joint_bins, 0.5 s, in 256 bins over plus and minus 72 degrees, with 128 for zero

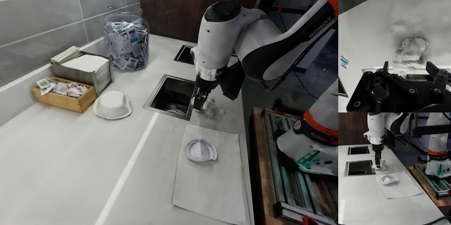R joints -37 -7 44 -155 -28 142 39, 378 -18 41, -5 -37 -93, 15 92 -37, 88. Camera 379 516 416, 17 -73 -66, -94 -32 10

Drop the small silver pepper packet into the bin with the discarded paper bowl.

127 131 128 128 123 129 131 255
